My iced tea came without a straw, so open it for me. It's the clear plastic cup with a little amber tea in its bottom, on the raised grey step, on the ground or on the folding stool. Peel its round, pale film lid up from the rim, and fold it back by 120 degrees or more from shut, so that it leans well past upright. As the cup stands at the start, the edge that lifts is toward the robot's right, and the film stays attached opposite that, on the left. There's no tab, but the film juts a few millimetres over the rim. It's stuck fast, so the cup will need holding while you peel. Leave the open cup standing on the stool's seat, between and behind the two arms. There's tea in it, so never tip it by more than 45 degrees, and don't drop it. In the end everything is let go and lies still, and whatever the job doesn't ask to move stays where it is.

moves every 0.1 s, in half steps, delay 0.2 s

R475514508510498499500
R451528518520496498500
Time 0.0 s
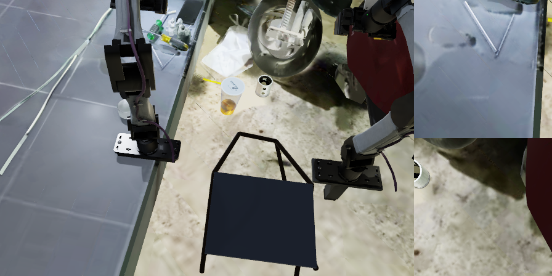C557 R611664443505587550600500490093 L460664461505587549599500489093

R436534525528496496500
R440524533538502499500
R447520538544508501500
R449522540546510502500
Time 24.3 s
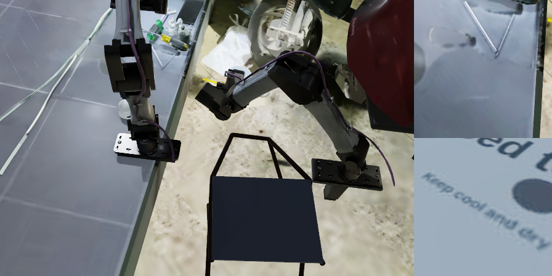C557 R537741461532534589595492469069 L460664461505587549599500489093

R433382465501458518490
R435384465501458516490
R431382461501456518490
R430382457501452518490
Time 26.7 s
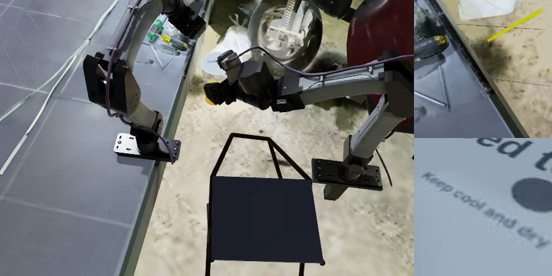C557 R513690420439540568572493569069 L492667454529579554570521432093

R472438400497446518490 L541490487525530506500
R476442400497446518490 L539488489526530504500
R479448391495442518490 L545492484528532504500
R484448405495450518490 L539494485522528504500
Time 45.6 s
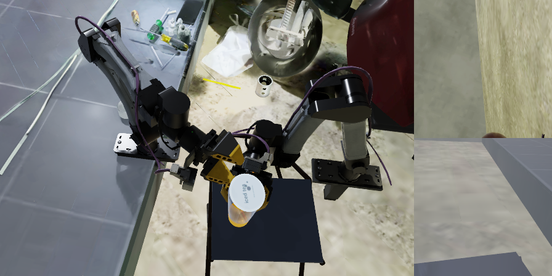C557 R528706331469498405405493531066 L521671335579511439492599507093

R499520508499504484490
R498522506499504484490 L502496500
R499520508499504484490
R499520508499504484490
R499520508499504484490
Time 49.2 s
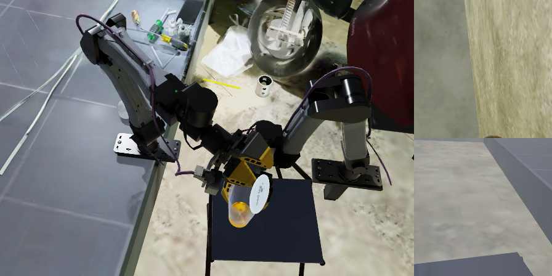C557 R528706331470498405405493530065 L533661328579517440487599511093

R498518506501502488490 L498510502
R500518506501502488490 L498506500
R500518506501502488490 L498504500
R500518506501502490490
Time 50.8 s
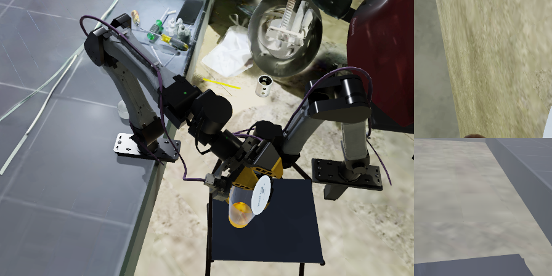C557 R529706330471498404405490529065 L538665326577530444477595519093

R491520513496510474490 L559488459500504502500
R489520513496510472490 L544488468
R489522515496510472490 L538494471498504500500
R489522515496510472490 L536500473498504500500
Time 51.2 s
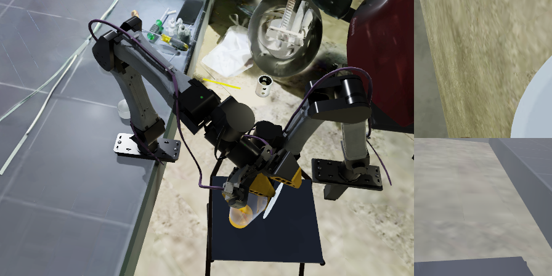C557 R530706330473498404405487527065 L546665322576536446472593522093

R489520515496510472490 L538504473500504502500
R489520515496510472490 L532502475
R489520515496510472490 L528504478
R489522515496510472490 L526506480
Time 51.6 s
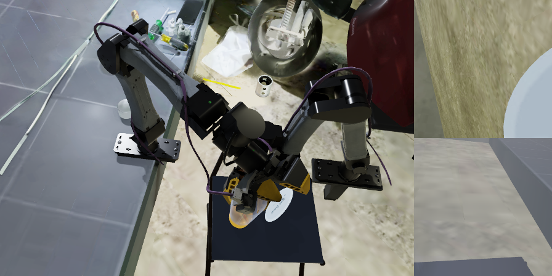C557 R530706330473498404405487527065 L549667320575538446470593523093

R489522515496510472490 L526508478498506500500
R489522515496510472490 L528512478498504502500
R489520515496510472490 L530514478
R489520515496510472490 L528516478500504502500
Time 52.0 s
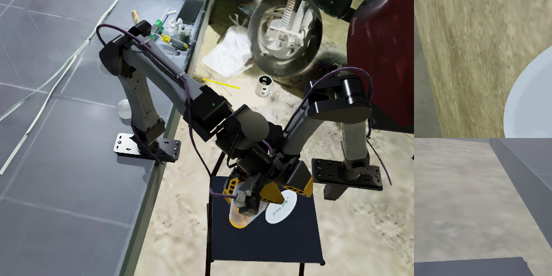C557 R530706330473498404405487527065 L551668319575539446469592524093

R489522515496510472490 L525512480
R489522515496510472490 L523510482
R489520515496510472490 L519506484
R489520515496510472490 L519506484
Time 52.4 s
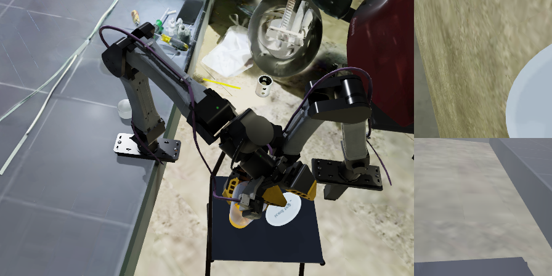C557 R530706330473498404405487527065 L552669318575540447469592524093

R489522515496510472490 L519506484
R489522515496510472490 L519506484
R489520515496510472490 L515504487
R489520515496510472490 L511500489
R487522515496510472490 L511500489
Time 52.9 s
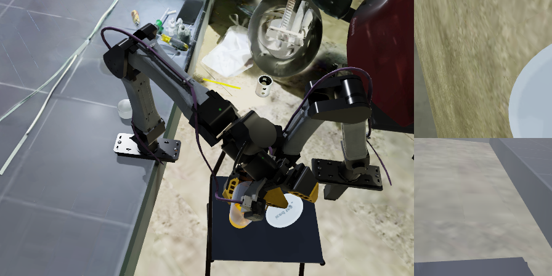C557 R530706330473498404405487527065 L553670317574541446468591525093

R487520515496510472490 L509498491
R487522515496510472490 L507496491
R489520515496510472490 L507496491
R487522515496510472490 L507496491
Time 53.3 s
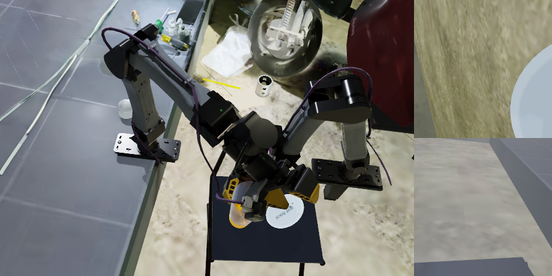C557 R530706330473498404405487527065 L553670317574541446468591525093

R487522515496510472490 L508496493
R487522517496510472490 L506496494
R487522515496510472490 L506496494
R487522515496510472490 L506496494
R487522517496510472490 L506494494
R487522517496510472490 L506496494
R487522515496510472490 L506496494
R487522517496510472490 L506496496
R487522517496510472490 L504494496
R487522517496510470490 L504494496
R487522517496510470490 L504494496
R487518517496510472490 L490470505498502494500
R487516517496510472490 L475444514495502492500
R487516517496510472490 L475446514495502492500
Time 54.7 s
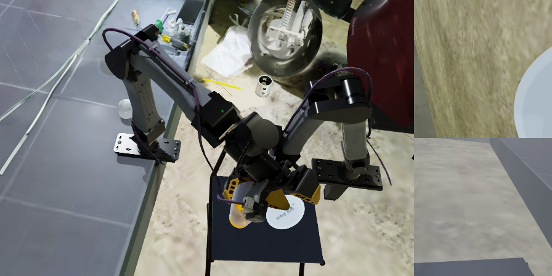C557 R530706330473498404405487527065 L554670317573541446468591524093

R487512517496510472490 L452438530493502491500
R491510515498508476490 L431438544493502489500
R495508514499506482490 L429448544493500491500
R499508512501504488529 L418468549495500490500
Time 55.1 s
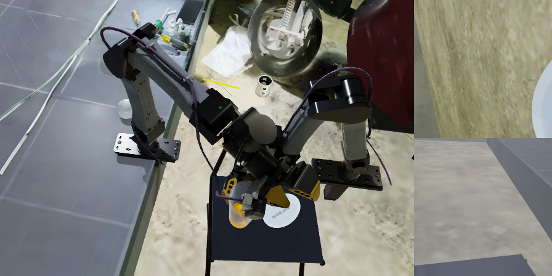C557 R529706330471498404405494530065 L552666318574537444470593522093

R501506510501504492529 L416490549498500494500
R501506510502502494523 L415502547500500496500
R503486508501500510500 L416492551497498492500
R502476506501500518500 L412488557495496492500
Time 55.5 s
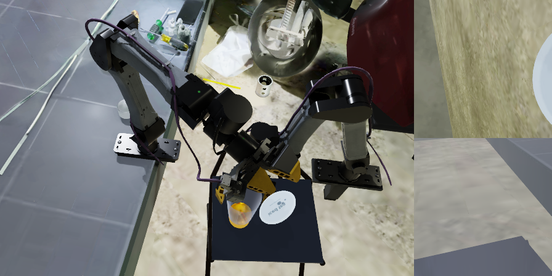C557 R528709331468502405406507532092 L542662324575531442475595519093

R504476504501498518500 L418496555498496494500
R511474517501502518500 L418498559498494494500
R517472535501508516500 L419504561498494494500
R519470541501508514500 L424512558500494498500
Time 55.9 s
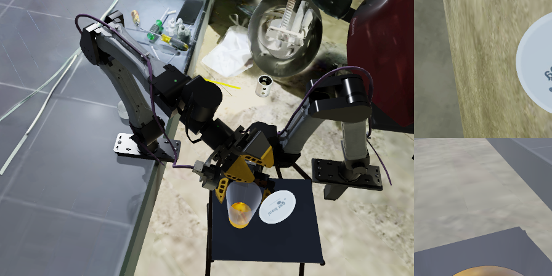C557 R528711332467503406406508534093 L531659330576525440481597516093

R522462546501510516500 L449512546500492500500
R526462550501510516500 L476514532502492502500
R534456553501512514500 L490522521504492506500
R534452549501510514500 L489524519504494506500
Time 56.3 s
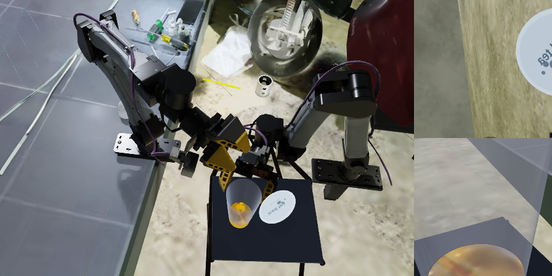C557 R530709340458503409409507542093 L521657335577519439485598513093

R531450536501506514500 L489520517504494506500
R526456526501504510500 L489518517504494504500
R524464518 L489514515
R521470514500500502500 L493506513
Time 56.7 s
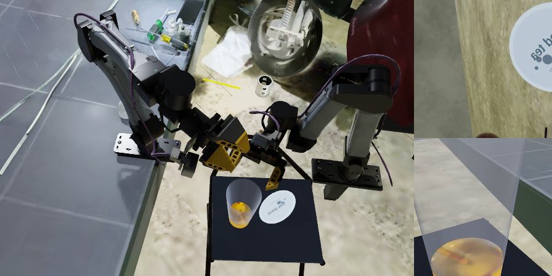C557 R534704349450501414414503550093 L521659336577522440484598514093

R519478511500500498500 L496500506
R519484509
R517488507498500496500
R517490507
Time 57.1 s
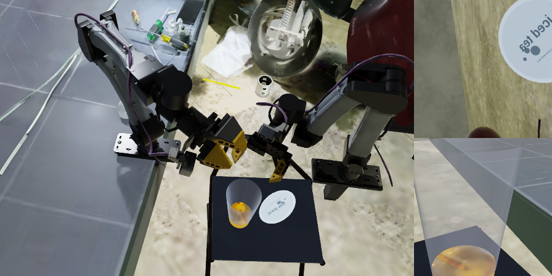C557 R536699352447500415415499553093 L520660338578523442483597515093

R517488507498500496500
R514484505
R512486501
R510494497498496496500
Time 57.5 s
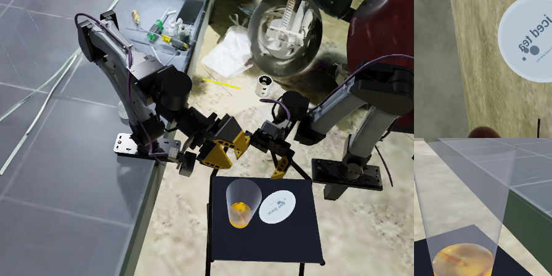C557 R537698355444500417417499556093 L520660338578523442483597515093

R510498495498496494500
R510498495498496496500
R508496495498496496500
R506496496
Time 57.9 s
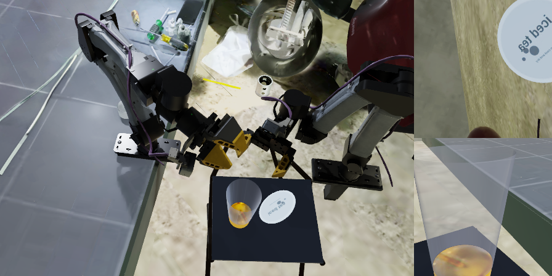C557 R537698355444500417417500556093 L520660338578523442483597515093

R504496498
hold
hold
hold
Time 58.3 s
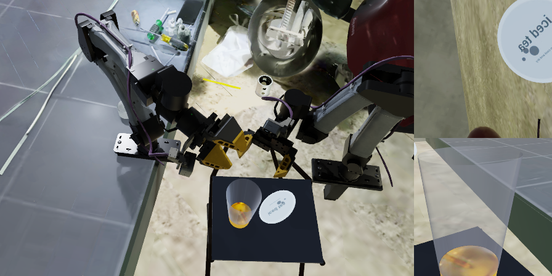C557 R538697355445500416416500555093 L520660338578523442483597515093

hold
hold
hold
hold
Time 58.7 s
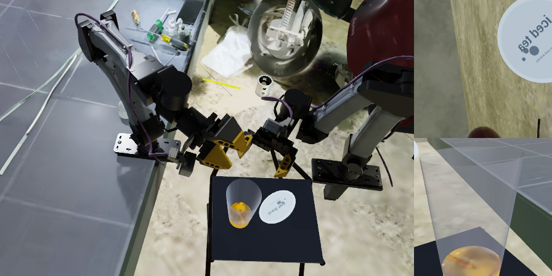C557 R538697354446500416416501554093 L520660338578523442483597515093

hold
hold
hold
hold
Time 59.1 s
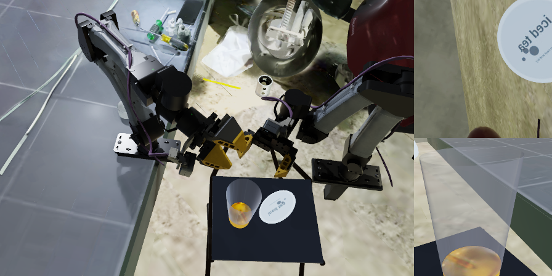C557 R538697354446500416416501554093 L520660338578523442483597515093

hold
hold
hold
hold
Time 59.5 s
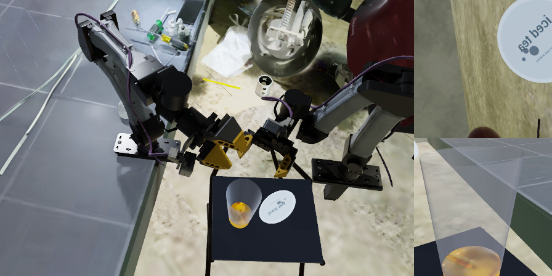C557 R538697354446500416416501554093 L520660338578523442483597515093

done
